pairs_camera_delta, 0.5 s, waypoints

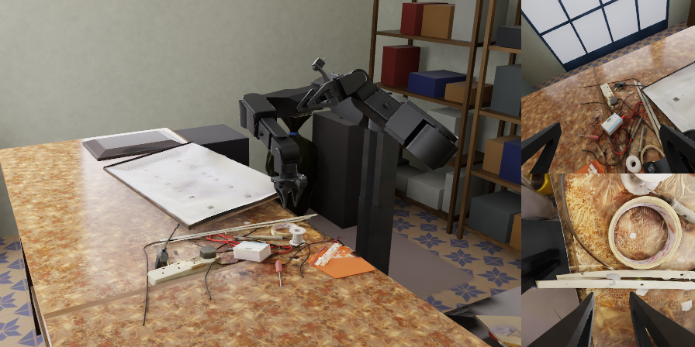R 95 99 1756, 6 97 23, -92 14 -37, 35. L 131 -194 1547, -86 47 -19, -22 -3 97, 99. Camera 767, 0 -94 -34

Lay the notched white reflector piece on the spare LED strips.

R: position x=-4 y=-32 z=-10 rotation rx=-0.4 ry=+0.3 rz=+0.7 grip=+1 | L: grip=-1
